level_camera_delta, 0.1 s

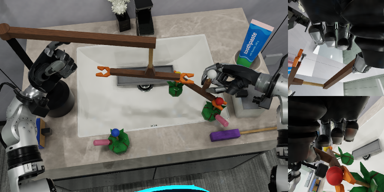R 144 509 272, -84 42 -33, 37 1 -93, 13, tips -7 -85 146, -10 -113 145, 6 -80 107, 19 -83 99, 33 -86 91. L -154 393 285, 73 -68 -8, 11 0 99, 41, tips -8 66 148, -10 122 145, 7 78 106, 19 80 98, 33 85 91. Camera 669, 0 90 44, 100 0 0

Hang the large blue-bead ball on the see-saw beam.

R500500500500500500487t500500500i500500500 L520534466502498531498t500501500i500499500r500500500l500500500
